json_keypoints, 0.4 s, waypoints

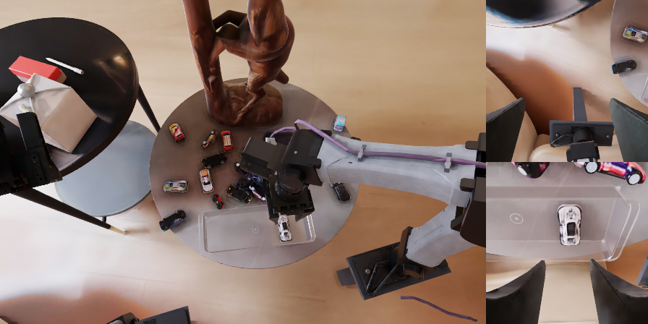R 162 -67 82, 1 0 -100, -13 -99 -1, 46. L 274 359 319, 49 2 -87, 1 -100 -1, 87. Camera 20 75 738, 42 -11 -90, -27 -96 0
{"right": {"points": [160.6, -67.0, 202.0, 166.2, -33.9, 82.2, 157.4, -99.2, 81.8]}, "left": {"points": [215.0, 356.4, 423.3, 274.9, 305.2, 318.2, 273.6, 412.1, 319.8]}}

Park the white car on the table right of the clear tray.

{"right": {"points": [155.8, -67.0, 195.7, 159.6, -35.6, 75.4, 150.9, -100.4, 76.0]}, "left": {"points": [214.9, 356.4, 423.4, 274.9, 305.1, 318.3, 273.6, 412.1, 319.9]}}
